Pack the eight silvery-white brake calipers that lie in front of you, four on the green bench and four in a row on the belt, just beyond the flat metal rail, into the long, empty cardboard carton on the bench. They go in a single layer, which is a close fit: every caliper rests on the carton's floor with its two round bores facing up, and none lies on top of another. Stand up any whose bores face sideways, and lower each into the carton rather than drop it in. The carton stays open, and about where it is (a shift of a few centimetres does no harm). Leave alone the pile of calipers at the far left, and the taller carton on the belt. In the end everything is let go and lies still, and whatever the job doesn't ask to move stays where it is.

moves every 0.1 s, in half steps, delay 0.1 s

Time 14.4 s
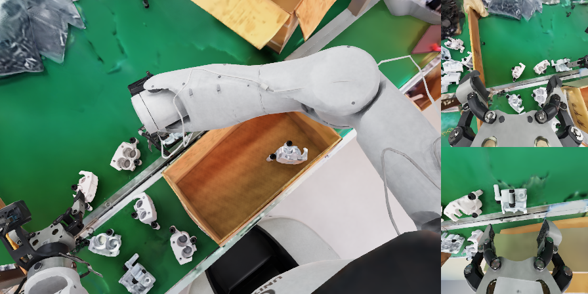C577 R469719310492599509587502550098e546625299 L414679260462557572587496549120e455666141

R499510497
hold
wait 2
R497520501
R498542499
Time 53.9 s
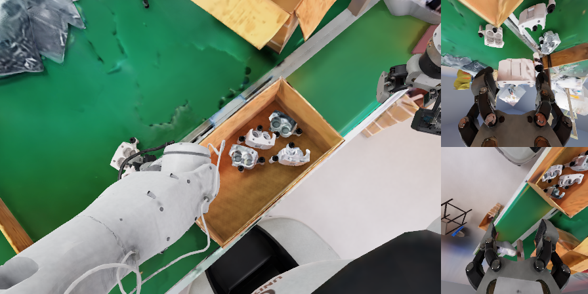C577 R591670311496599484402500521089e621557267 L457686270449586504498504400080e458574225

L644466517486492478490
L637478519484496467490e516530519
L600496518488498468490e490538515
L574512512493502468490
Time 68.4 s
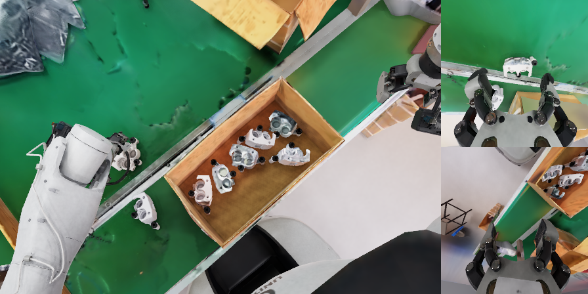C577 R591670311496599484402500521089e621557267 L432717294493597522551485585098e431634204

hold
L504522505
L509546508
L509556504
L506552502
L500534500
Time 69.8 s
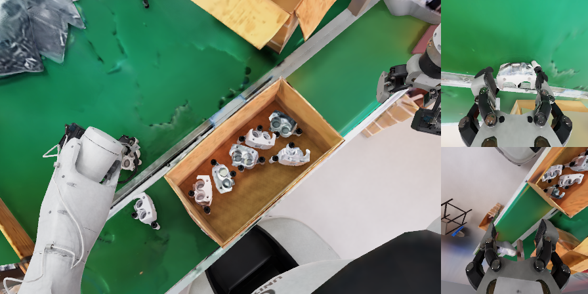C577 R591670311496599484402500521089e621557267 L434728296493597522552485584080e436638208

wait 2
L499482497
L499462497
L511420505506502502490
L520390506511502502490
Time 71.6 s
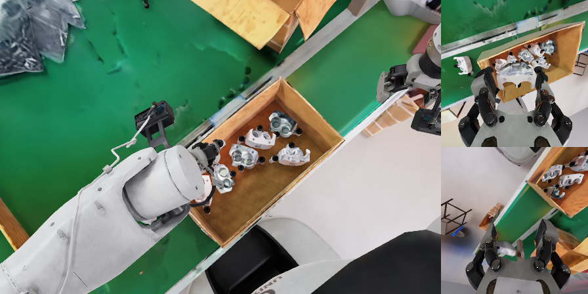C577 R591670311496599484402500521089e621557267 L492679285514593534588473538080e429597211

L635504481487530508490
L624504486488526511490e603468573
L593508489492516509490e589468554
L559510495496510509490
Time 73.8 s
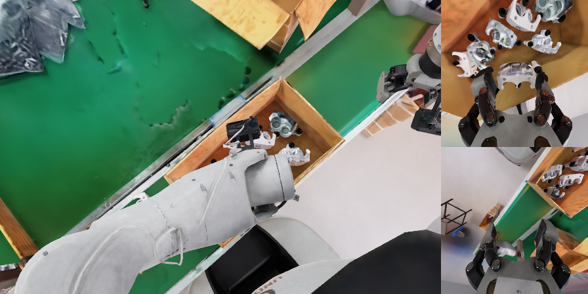C577 R591670311496599484402500521089e621557267 L524704281511597521597485520080e458602233

L499562497
L497562498
L497556498
L499550497
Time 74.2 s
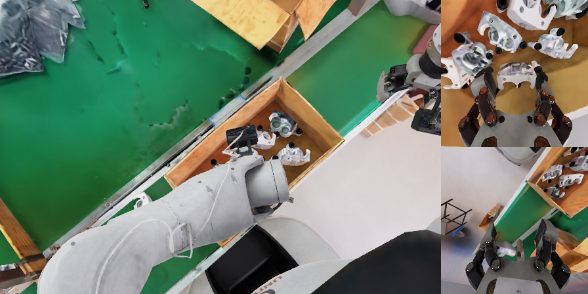C577 R591670311496599484402500521089e621557267 L524718281511597521597485520080e461611234

L503542499
L504536501
L503522499
L499510497
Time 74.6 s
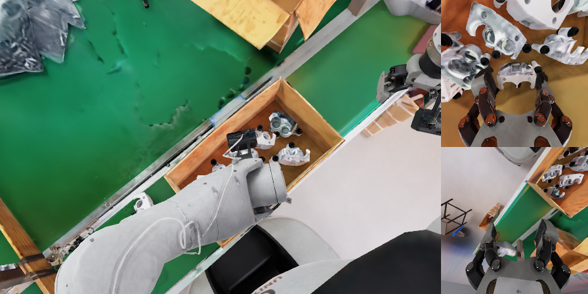C577 R591670311496599484402500521089e621557267 L525726281511597521597485520080e464616234

hold
hold
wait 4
L500500500499500502514
L500500500499500502510
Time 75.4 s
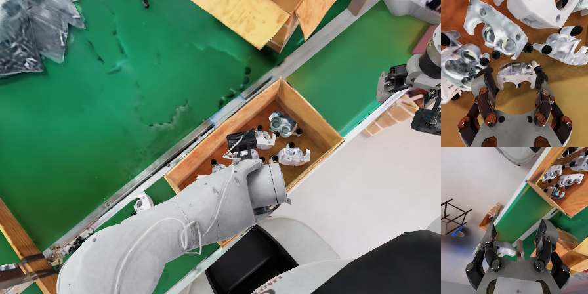C577 R591670311496599484402500521089e621557267 L525726281511597521597485520080e464616234

L500500500499500502507
hold
hold
hold
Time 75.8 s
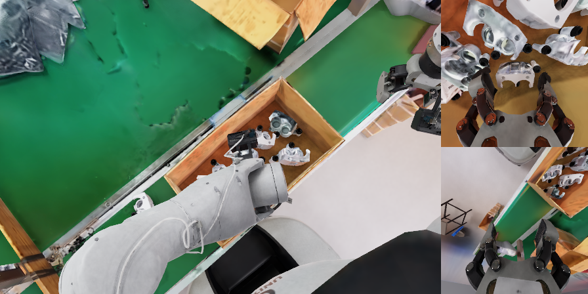C577 R591670311496599484402500521089e621557267 L525726281510597520597486520089e464616234

L500478500
L500456500
L490430500501494496500
L480418498500488493500
L441412498496464488500
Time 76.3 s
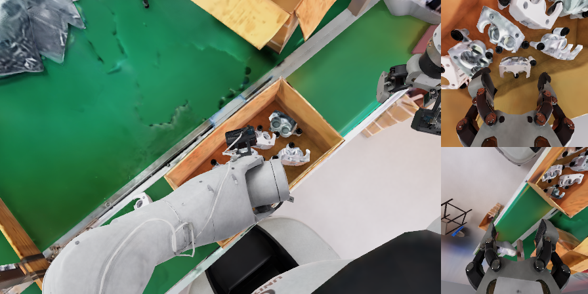C577 R591670311496599484402500521089e621557267 L523717280510597520596485524089e459611232

L411410495495442482500
L387418495494428484500
L388428486490422486500e403494426
L379444485484416489500e428476436
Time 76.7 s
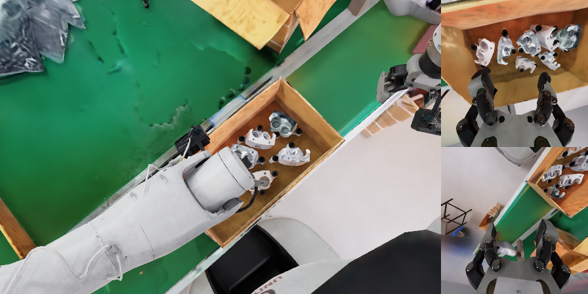C577 R591670311496599484402500521089e621557267 L504700279511597520574479564089e439608221

L367454489480412491500
L359478486476412489510
L357498482473412486510e464458451
L365534470471418482507e469480454
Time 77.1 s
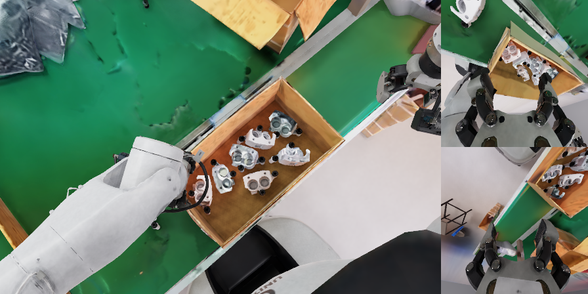C577 R591670311496599484402500521089e621557267 L478693274512599508518489598094e427603209

L371558465474426482500
L404586456475442480500
L433602456479456481500
L468586468487474486500
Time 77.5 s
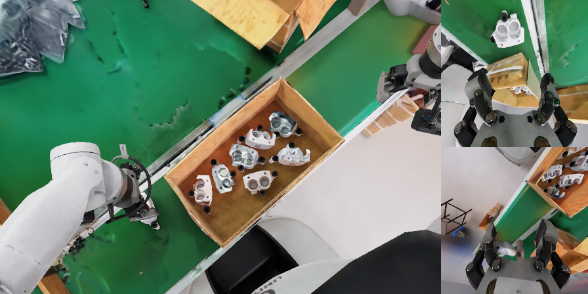C577 R591670311496599484402500521089e621557267 L457703269522597499474506596098e422604202

L484566481492488494500
L497532493
L501512496
hold
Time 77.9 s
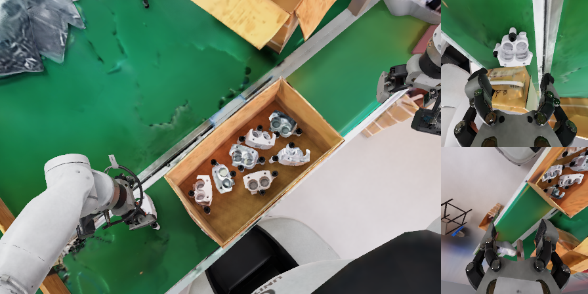C577 R591670311496599484402500521089e621557267 L453716264529596496463515592098e422613201

hold
L504526498
L506550495
L508556491
L506550492
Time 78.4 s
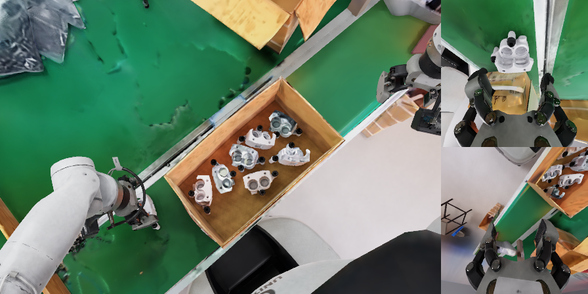C577 R591670311496599484402500521089e621557267 L453722264529596496464515592098e423616202

L502532494
L501516496e505494511
L501506498500500500460e504484512
L497500501502500501460
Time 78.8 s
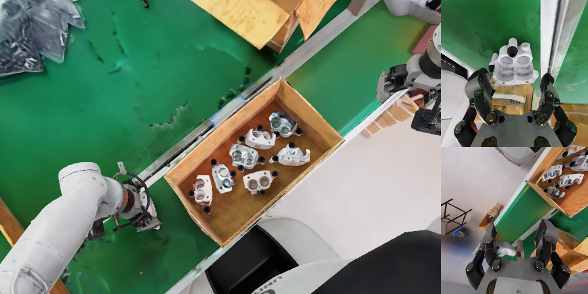C577 R591670311496599484402500521089e621557267 L454728263529595496463515592092e424619203

L497500501502500501460
L498500499500500500460
L500500500500500500460
L500500500500500500460
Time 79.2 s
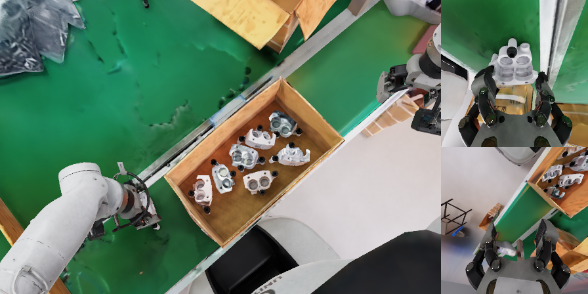C577 R591670311496599484402500521089e621557267 L454728263529596496463515592080e424618204

L500480500
L500460500
L504420501503502502490
L508392498507506505490
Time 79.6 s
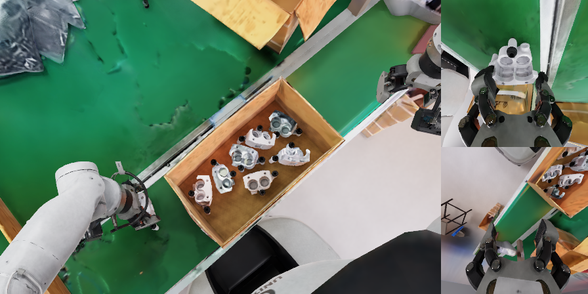C577 R591670311496599484402500521089e621557267 L454723262528596496463515592080e423613202

L523372499516514509490
L535366495523520513490
L560368490527530514490
L574376491529538515490
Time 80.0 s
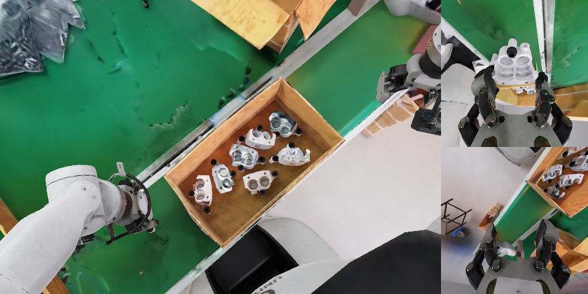C577 R591670311496599484402500521089e621557267 L459699261521598504473502596080e419598195

L598396492530550513490
L614414496530558509490
L633446494524566500490
L639468492519572496490
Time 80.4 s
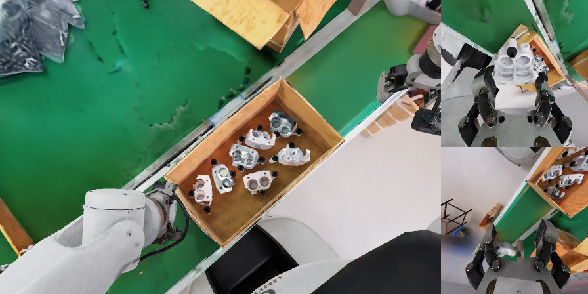C577 R591670311496599484402500521089e621557267 L479679260517597518510480598080e420588194

L630492488501572496490
L621506486488570496490
L589512498471560507490e599470614
L566512499457554517490e670402624
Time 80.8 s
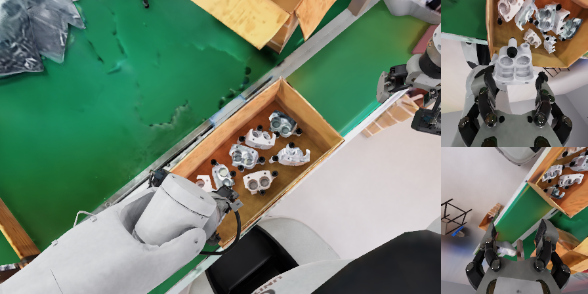C577 R591670311496599484402500521089e621557267 L505679256526597503557482580080e430588208

L527512514467540523490
L507512515474530523490e661426560
L496508512490514515490e591464526
L492502512500502507490
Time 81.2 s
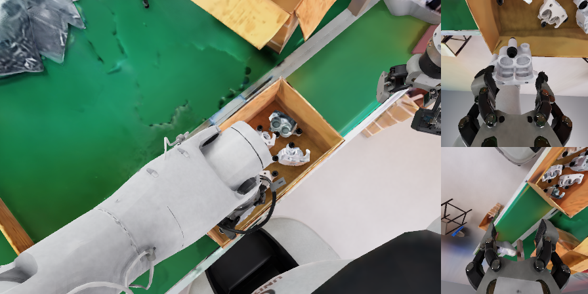C577 R591670311496599484402500521089e621557267 L512681256512596475577506563080e458575225

L495498504
hold
hold
hold
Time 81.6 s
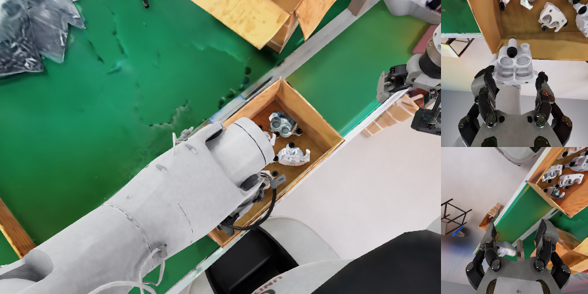C577 R591670311496599484402500521089e621557267 L511681257510596475577508563080e461574226

L500522500
L498546499
L497582491e523530523
L494604488e522546528
L487598486501502503490
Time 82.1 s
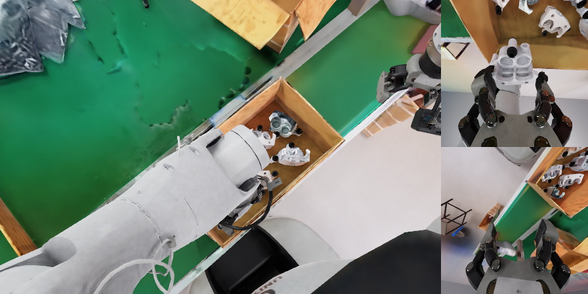C577 R591670311496599484402500521089e621557267 L511693257511596476577507563080e463578229

L494582491
L500568493
L501562496
L501560498
